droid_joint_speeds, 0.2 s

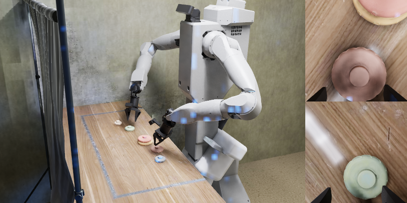R joints -51 -64 93 114 -65 -39 -9, 433 -174 76, 26 33 -90, 78 -62 0, 51. L joints 21 64 -66 -120 47 45 -3, 369 168 63, 26 -35 -90, -82 -58 -1, 58. Camera 951 1708 915, -31 -89 -34, -94 33 0

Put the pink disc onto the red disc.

[0.06, -0.04, -0.03, -0.04, -0.07, 0.07, -0.13, 0.42, 0.13, 0.03, -0.13, 0.03, 0.05, -0.06, -0.02, 0.34]
